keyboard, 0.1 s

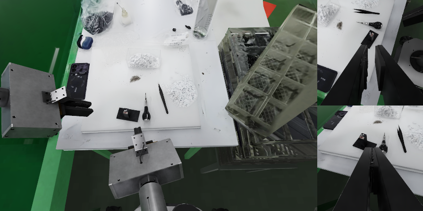R -55 467 129, -22 62 75, 96 0 27, 0. L -194 415 182, 55 80 22, 36 0 -93, 11. Camera 557, 0 91 42, 100 0 0

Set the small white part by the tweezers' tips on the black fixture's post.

esc
